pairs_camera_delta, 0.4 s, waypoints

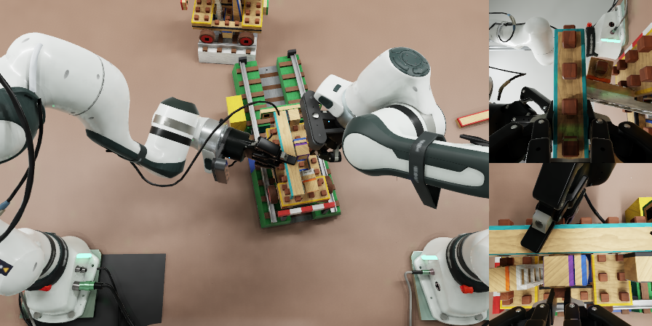R 172 -34 887, -27 37 89, -15 -93 34, 13. L 112 -1 876, 94 31 -14, 2 35 94, 32. Camera 1035, -1 -35 -94

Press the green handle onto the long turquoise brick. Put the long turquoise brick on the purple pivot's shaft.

R: position x=+1 y=+2 z=+0 rotation rx=+0.0 ry=+0.3 rz=+0.1 grip=+24 | L: position x=-2 y=+1 z=+1 rotation rx=+0.5 ry=+0.2 rz=-0.7 grip=-32
